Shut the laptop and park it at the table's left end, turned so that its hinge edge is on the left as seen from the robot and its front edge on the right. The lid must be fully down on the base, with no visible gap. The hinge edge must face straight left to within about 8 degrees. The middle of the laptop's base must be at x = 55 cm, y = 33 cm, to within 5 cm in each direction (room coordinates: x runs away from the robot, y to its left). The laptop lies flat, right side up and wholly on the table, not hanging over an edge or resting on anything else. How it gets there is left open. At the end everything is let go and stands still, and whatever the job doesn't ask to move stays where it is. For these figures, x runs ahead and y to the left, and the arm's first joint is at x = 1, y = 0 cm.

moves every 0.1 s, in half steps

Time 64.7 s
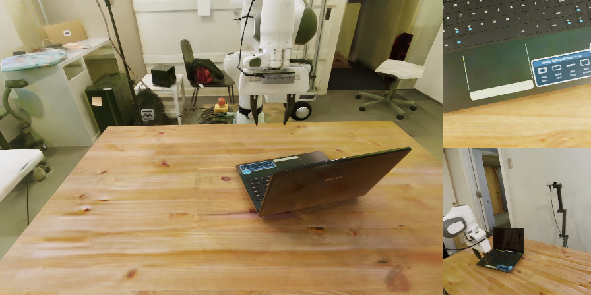C535 R539595420500599484400500499081e540500545

R504480483497484503500
R509460466496468507500
R515442447494452511500
R516434436494446513500
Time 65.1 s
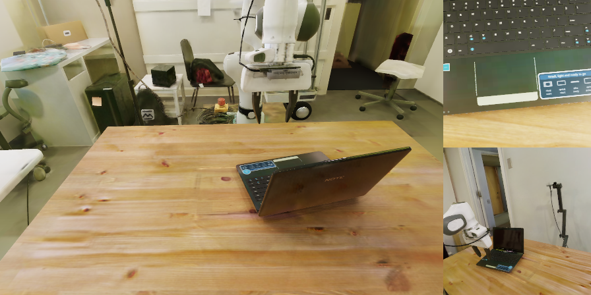C535 R540590416500598480401497485081e539500545

R514434432496442515500
R513438430499442514500
R511442426499442514500
R511444424500442516500
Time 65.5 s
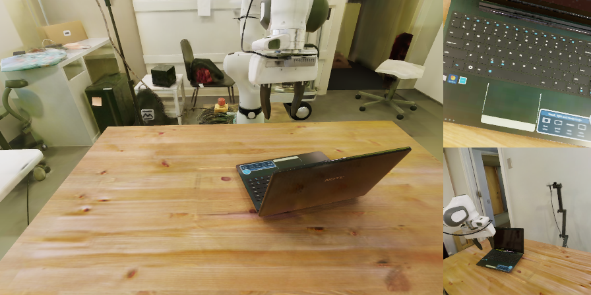C535 R543581406499597476409489459081e538499540

R512448422500440516500
R513450420500440516500
R513452418499440514500
R514454416499442514500
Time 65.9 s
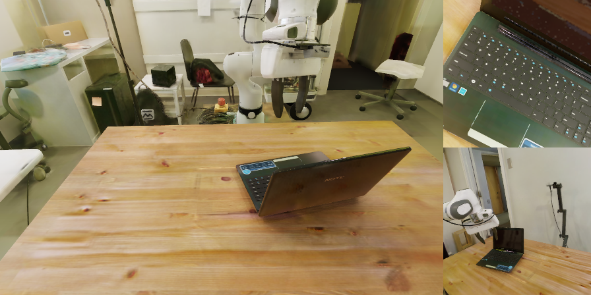C535 R546574396500596473426482436081e537498532

R514456413497442516500
R515458412497442516500
R516462407497442516500
R516464405499442517500
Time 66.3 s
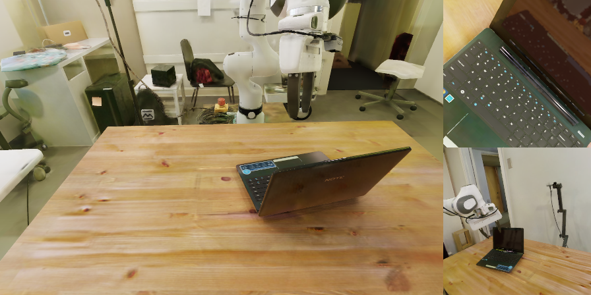C535 R549568384501595470448475419081e536498523

R516466402499442517500
R518468399497440516500
R519470397497440516500
R519474394497442516500
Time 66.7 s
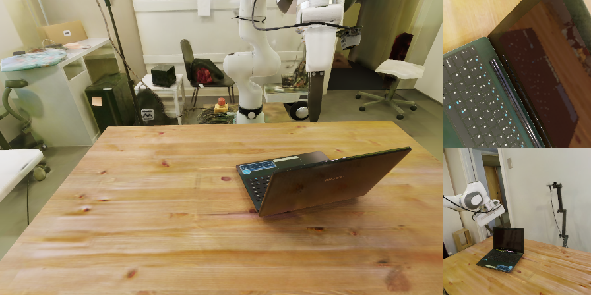C535 R552565373503595468471470409081e536500513

R519476397497444516500
R519480404499450514500
R516484417498458512500
R510488441500472510500
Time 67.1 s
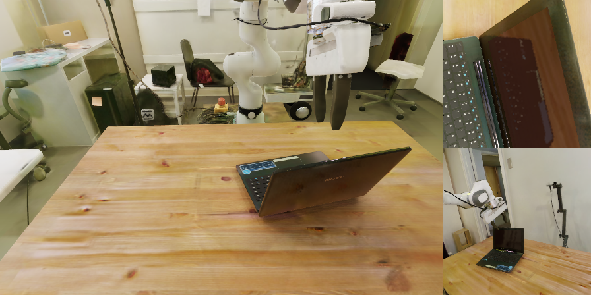C535 R555562360506594466498467406081e536503501

R509490451499476507500
R509488458499478507500
R508488462499480507500
R508490465499482507500
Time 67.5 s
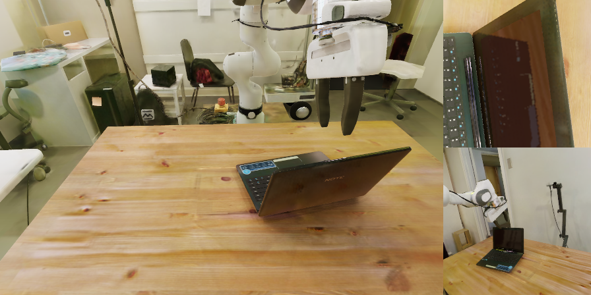C535 R556562355507594466507466406081e536505496

R507492469501484506500
R506492471501484506500
R504492473501484506500
R504492473501486506500
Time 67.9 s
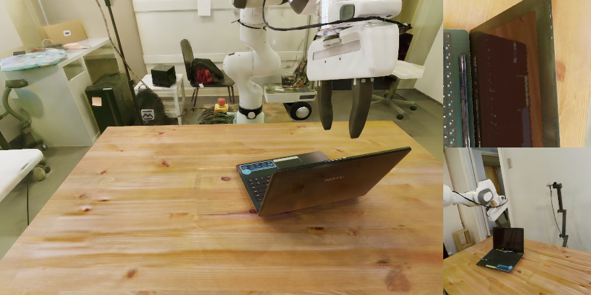C535 R557561351507594466514465407081e536507492

R505494478501488506500
R503494484502492504500
R502494488502494504500
R499494492502496504500
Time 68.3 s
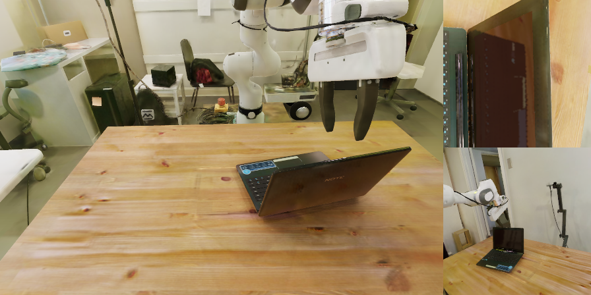C535 R558561349508594466517465408081e536508490

R499494494
R498496496
R500496497
R500496497
R500496497
R498496496
R498496496
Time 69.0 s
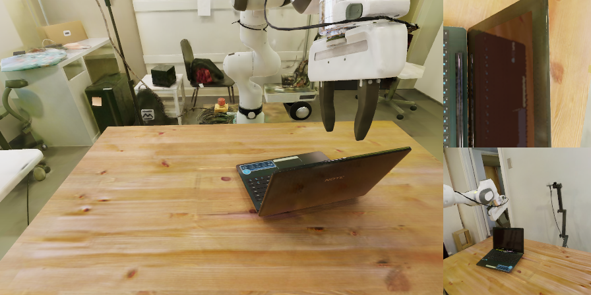C535 R558561349507594466517465408081e536508490

R498496496
R500496497
hold
hold
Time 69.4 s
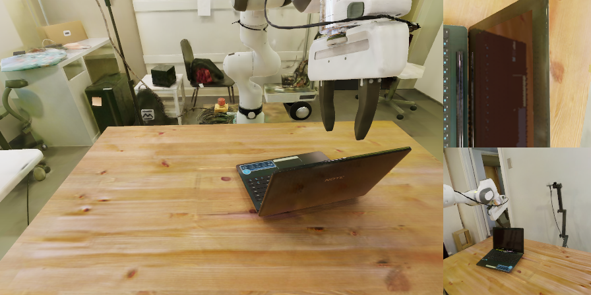C535 R558560349507594466518466408081e536509489

hold
hold
hold
hold
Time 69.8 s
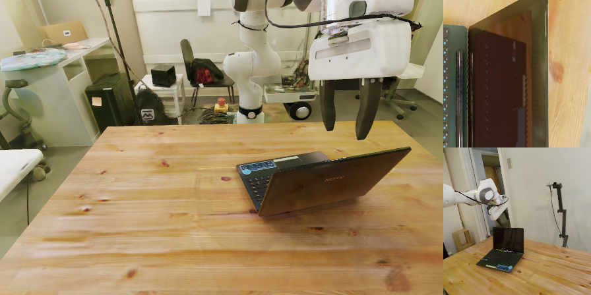C535 R558560348507594467519466408081e536509488

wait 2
R502524494
R504546488
R506568487500504500500
R507580485
R504584495497506500500
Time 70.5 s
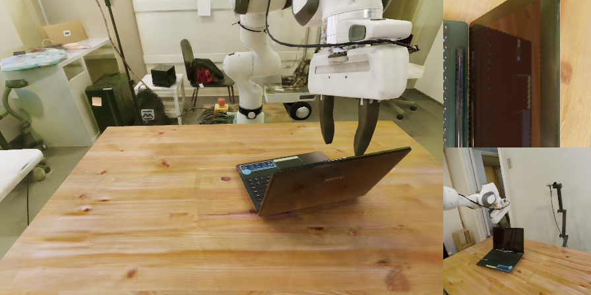C535 R559569347506595469520468407081e536511486

R502582507498506499500
R496568533500508500481
R493552553501508498481
R487528572503508500460
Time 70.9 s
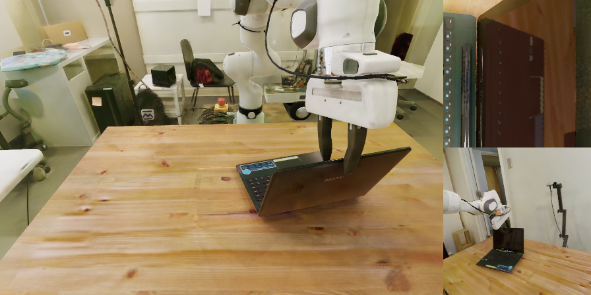C535 R559579348506595470520470407057e536511486

R483508587506508499467
R482506586507508501479
R481514593513508500477
R482514591513508500481
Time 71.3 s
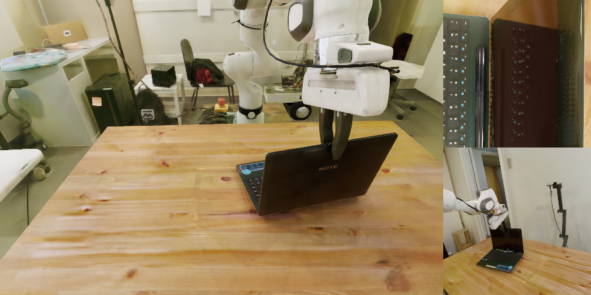C535 R558577354505596471520470407019e536508491

R483516590514508499489
R488516575511508499500
R490518559510508498486
R493518546508508496487
